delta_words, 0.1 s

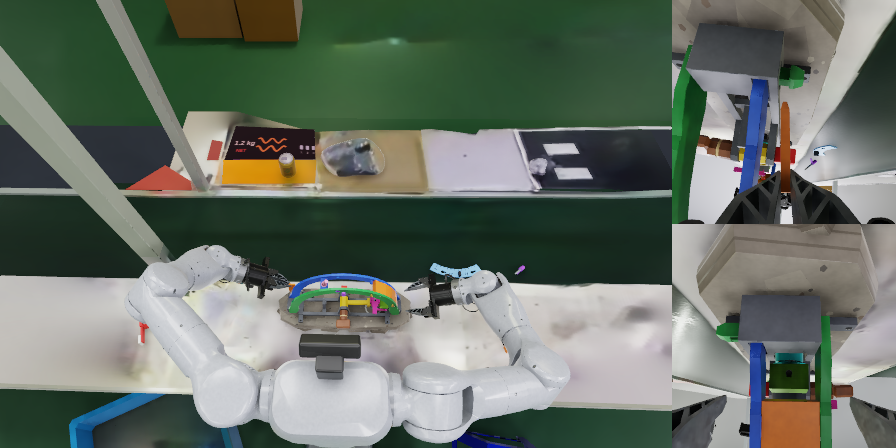R 203 1208 467, -87 50 2, -3 0 -100, 65. L -179 1188 519, 85 52 -8, 2 12 99, 4. Camera 1317, -2 85 53, 100 2 0

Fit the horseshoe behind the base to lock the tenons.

R right 0 open 1 L right 3 down 5 near 2 tipnear 1 tipright 1 close 4
